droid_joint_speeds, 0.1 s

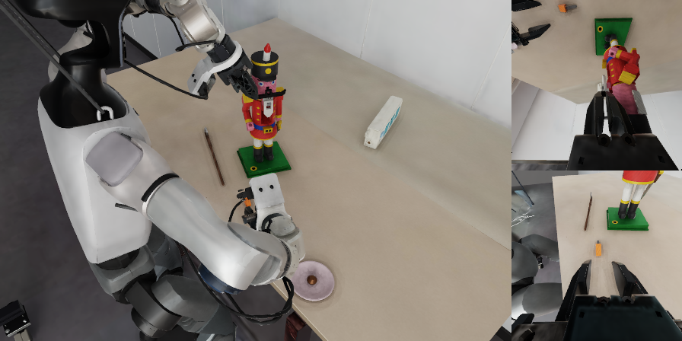R joints -38 -81 78 0 55 -33 33, 220 -120 33, 21 84 -50, 97 -24 1, 32. L joints -131 47 -94 -8 6 -31 -63, 293 -2 215, 48 -16 -87, 32 95 1, 6. Camera -66 -547 624, 40 61 -69, 83 -56 0

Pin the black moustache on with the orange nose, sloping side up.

[0.02, 0.01, 0.00, 0.02, -0.01, -0.01, 0.00, 0.60, 0.00, 0.01, -0.01, -0.03, 0.01, 0.02, 0.01, 1.00]
